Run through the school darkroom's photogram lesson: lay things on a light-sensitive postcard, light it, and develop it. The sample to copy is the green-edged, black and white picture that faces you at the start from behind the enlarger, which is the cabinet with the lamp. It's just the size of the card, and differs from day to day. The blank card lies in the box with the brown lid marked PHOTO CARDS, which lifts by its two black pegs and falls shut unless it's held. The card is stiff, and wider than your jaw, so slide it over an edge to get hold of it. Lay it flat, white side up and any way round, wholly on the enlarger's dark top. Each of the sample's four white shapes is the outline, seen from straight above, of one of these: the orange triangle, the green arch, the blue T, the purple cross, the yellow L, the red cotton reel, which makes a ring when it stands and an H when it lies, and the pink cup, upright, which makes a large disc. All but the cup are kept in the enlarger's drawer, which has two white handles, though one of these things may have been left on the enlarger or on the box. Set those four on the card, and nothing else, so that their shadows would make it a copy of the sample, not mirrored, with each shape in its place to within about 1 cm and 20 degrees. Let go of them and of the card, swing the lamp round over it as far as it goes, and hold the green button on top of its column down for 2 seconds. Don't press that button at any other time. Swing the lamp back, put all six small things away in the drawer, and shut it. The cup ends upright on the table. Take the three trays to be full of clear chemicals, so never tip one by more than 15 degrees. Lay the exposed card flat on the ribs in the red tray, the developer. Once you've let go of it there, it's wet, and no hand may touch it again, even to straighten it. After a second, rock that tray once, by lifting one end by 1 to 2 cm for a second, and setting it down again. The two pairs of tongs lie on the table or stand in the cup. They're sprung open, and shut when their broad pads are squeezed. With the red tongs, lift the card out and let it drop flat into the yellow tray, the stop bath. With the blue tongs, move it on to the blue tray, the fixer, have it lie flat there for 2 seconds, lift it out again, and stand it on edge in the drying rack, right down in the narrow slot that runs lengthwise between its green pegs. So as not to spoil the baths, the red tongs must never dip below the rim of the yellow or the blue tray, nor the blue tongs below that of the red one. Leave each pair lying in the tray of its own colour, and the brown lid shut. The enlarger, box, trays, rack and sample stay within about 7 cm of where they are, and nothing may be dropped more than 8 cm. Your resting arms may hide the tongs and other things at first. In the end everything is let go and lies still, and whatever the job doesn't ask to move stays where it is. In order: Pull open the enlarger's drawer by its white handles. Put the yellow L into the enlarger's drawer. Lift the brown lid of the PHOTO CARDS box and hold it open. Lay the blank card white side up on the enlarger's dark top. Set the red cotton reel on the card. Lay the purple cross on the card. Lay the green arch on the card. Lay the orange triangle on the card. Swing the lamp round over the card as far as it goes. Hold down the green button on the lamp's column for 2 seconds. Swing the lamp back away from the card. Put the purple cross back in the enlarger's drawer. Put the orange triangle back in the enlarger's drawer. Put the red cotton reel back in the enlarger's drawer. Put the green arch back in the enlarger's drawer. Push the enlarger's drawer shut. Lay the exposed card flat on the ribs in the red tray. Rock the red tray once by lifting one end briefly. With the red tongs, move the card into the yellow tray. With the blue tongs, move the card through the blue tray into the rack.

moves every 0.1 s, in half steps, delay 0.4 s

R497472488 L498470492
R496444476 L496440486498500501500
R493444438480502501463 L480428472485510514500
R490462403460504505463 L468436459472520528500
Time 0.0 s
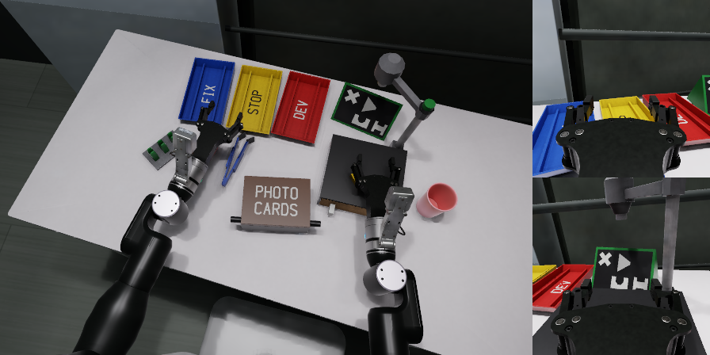C568 R558687336507503600401492508067e550675190 L474686367543496590410501543068e419679231

R489478393454504504473 L459442455470524535500
R493496400450506506491e502484454 L464456458468524536500
R501510419448506506500e498498492 L463462463468524536500
R502510433450504506500 L463460464470524533500
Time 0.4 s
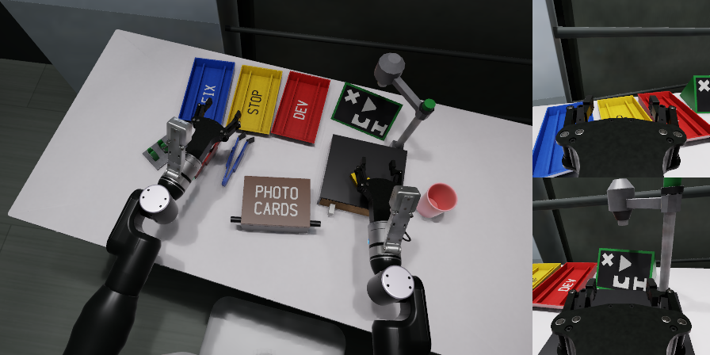C568 R557680328508515599401492509048e550674184 L472678363548508587412499548068e413678230

R509516450450506506500 L460462467470524535500
R510518462450506506500 L460462469468524536500
R520528474447504502500 L460464469468524536500
R525550468432502502500e824326637 L459466470468524536500
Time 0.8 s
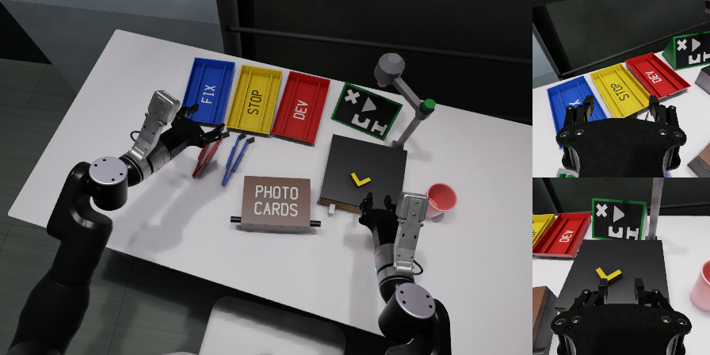C568 R555683309509552585402493516031e551672177 L465672353556543571424494565068e396670239

R533568476421502501500e843254678 L447478473469522540500e412276574
R569594464403508495500e800230696 L440476479471518539500e455296556
R617606449401520486500e726248672 L453478482475514530500e480340539
R657594451409530479500e654282638 L452476484478510525500e489362528
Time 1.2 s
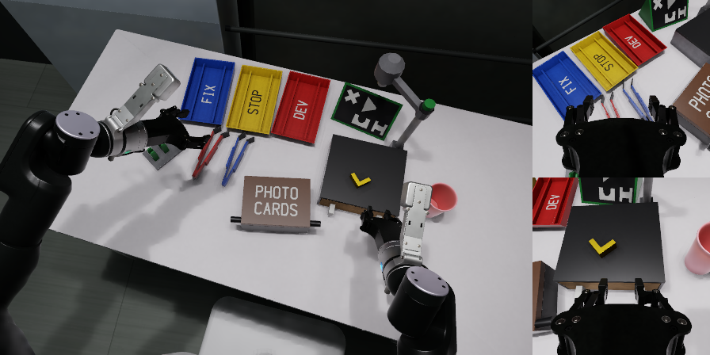C568 R553685305506570571403489520031e561670188 L461667344556570545439497579068e380650257

R661554466438534478500e592340585 L455478494484504519500e492398515
R620510492472526481500e544408540 L461482500491498513500e495434504
R552490509497508488500 L475484507500496506500
R503496503 L491492507
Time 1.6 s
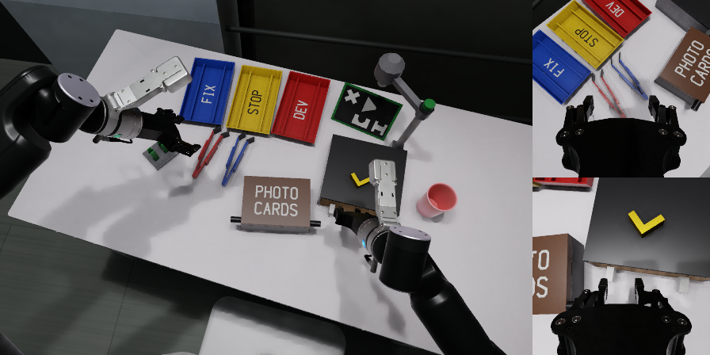C568 R544695305494588546402487512031e591652209 L457665339547584528450499587068e371622267

hold
hold
hold
R502520508
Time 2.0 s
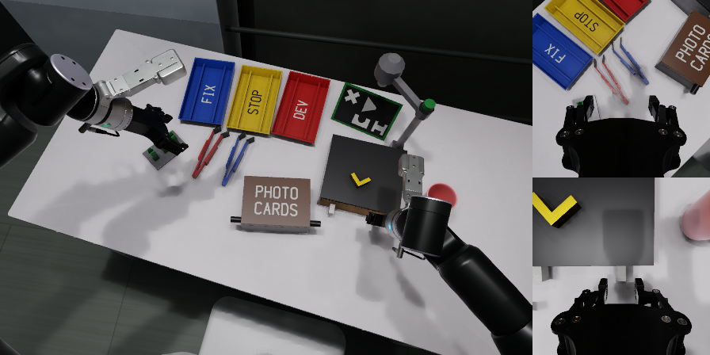C568 R561700302507596528403500526031e602634218 L452663339541588523450500587068e370611269

R504542514
R500554508
R499552504e499494513
R498530501e503486512
R507506502
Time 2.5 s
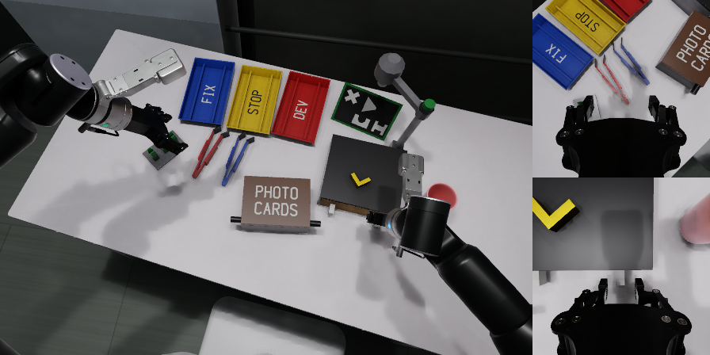C568 R562701304508595529403501526031e601635218 L452663339541588524450500587068e370611269

R507498502500502500470
R504502501500502500470
R502502501500500500481
R500500500500500500489
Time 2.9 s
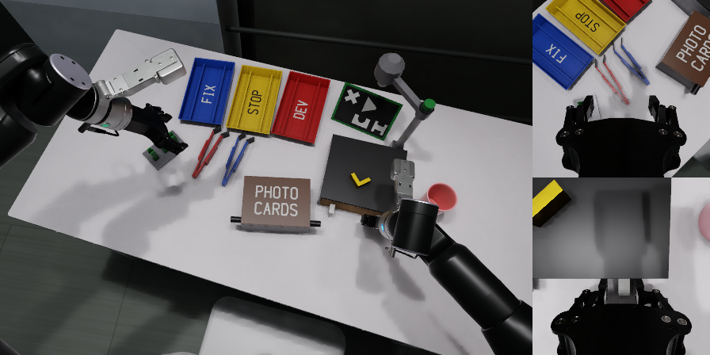C568 R561709304507596528403500525031e600635220 L452663339541588524450500587068e370611269

R502500499500500500489
R502500501500500500489
R504500478500496500490
R508500454500490500490
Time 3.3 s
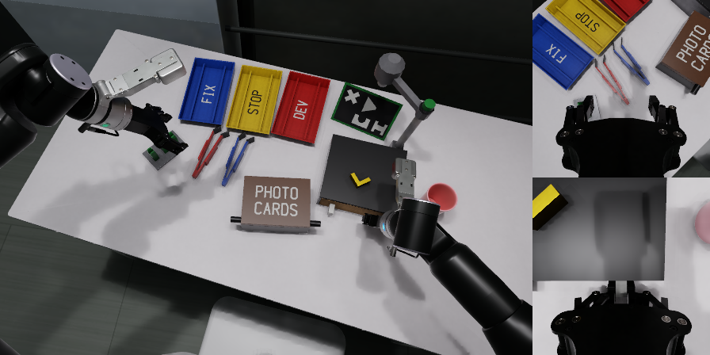C568 R562709304508596528403500526012e601635219 L452663339541588524450500587068e370611269

R510500437500488500490
R509502433500488500490
R499502428498494501490
R491500424e517466456
R487500423e515466456
R489500422
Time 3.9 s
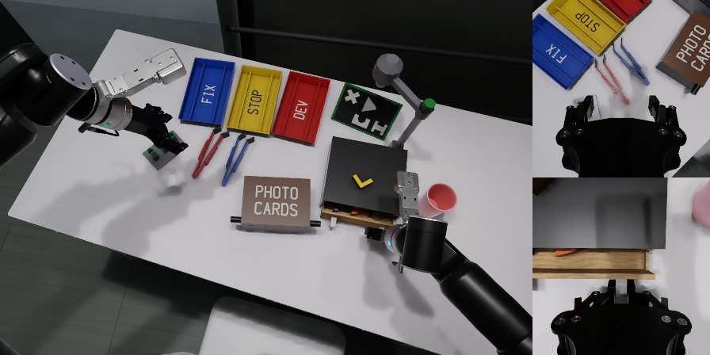C568 R563709296505596529402500519012e604631213 L452663339541588524450500587068e370611269

R490500432
R490500442
R495500468
R499500488
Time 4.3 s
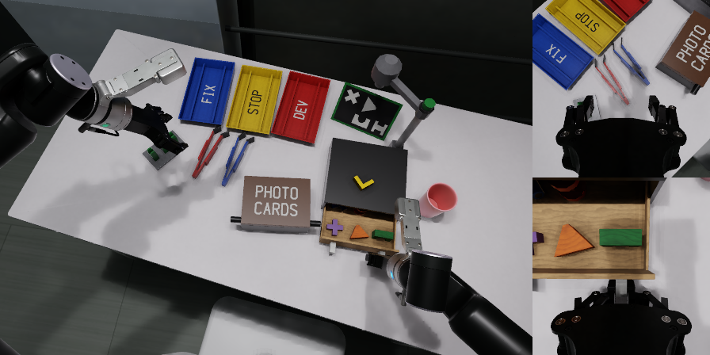C568 R561709281505596528402499518012e607626204 L452663339541588524450500587068e370611269

R500500500500500500517
R500500500502500499517
R500500500502500499515
R499502498500500500505
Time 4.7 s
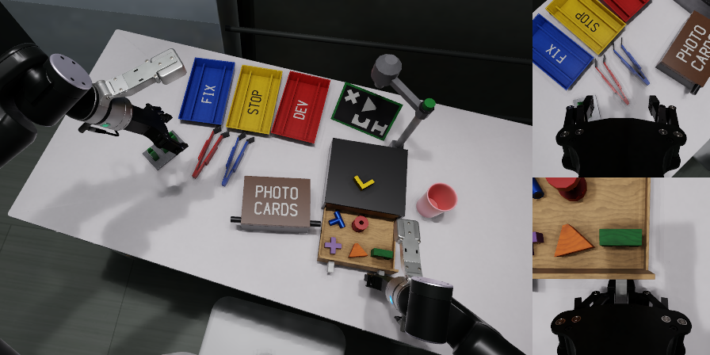C568 R559709272505596528402500518012e608622198 L452663339541588524450500587068e370611269

hold
hold
hold
hold
